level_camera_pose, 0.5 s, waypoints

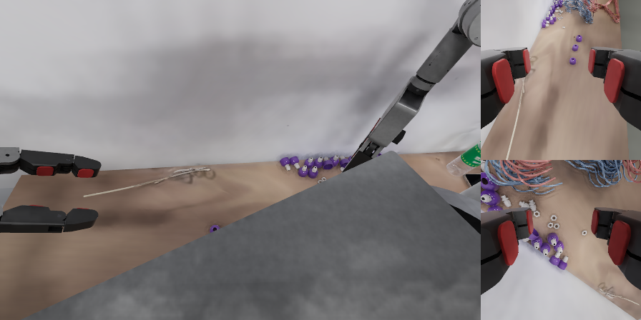R 349 629 378, -16 98 -13, -63 -20 -75, 106. L -343 470 222, 76 61 21, 24 4 -97, 106. Base. Head -25 55. Camera 778, -1 84 55, 100 1 0
R587657344484598487437480425106 L414617306576561521524504403106 B500500500 E500500

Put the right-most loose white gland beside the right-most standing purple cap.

R628653356492600503418495442106 B500500499 E501499
